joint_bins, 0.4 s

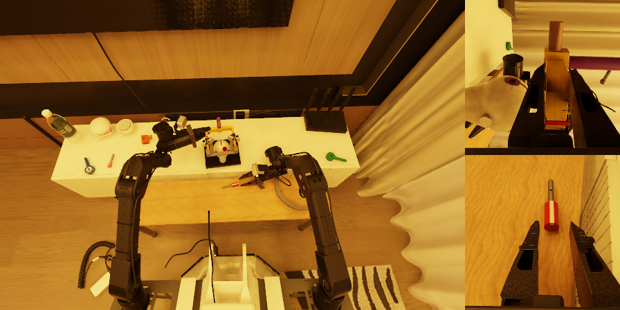R joints 15 131 -95 22 63 -85, 385 -62 25, -18 92 -35, 98 20 1, 25. L joints -13 121 -91 -47 -56 -76, 546 80 190, 38 -93 0, -1 -1 100, 18. Camera 34 -14 982, 45 0 -89, -1 -100 0

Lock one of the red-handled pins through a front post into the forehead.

135 130 135 110 124 139 65 128 128 128 128 128 128 0
